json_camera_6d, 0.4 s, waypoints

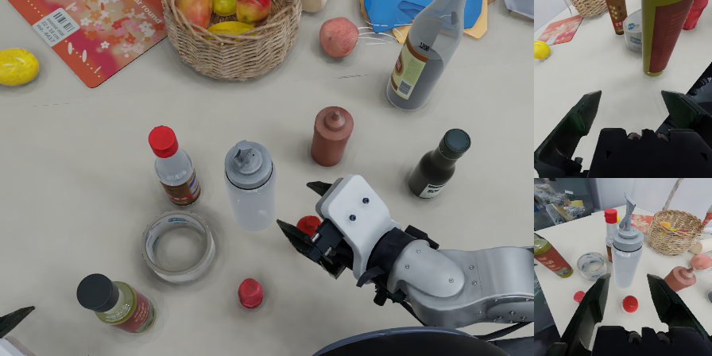R 34 33 552, -70 -39 60, 64 -71 28, 49. L -242 183 588, 40 -43 81, 76 65 -3, 82. Camera 668, 0 -38 -93
{"right": {"position": [0.034, 0.033, 0.552], "rotation": [-0.319, -0.584, -0.746, 0.642, -0.713, 0.284], "gripper": 0.049}, "left": {"position": [-0.242, 0.183, 0.588], "rotation": [0.515, -0.624, -0.587, 0.758, 0.652, -0.027], "gripper": 0.082}}

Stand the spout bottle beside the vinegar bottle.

{"right": {"position": [0.026, 0.030, 0.544], "rotation": [-0.301, -0.624, -0.722, 0.707, -0.654, 0.271], "gripper": 0.050}, "left": {"position": [-0.242, 0.183, 0.588], "rotation": [0.515, -0.624, -0.587, 0.758, 0.652, -0.027], "gripper": 0.082}}
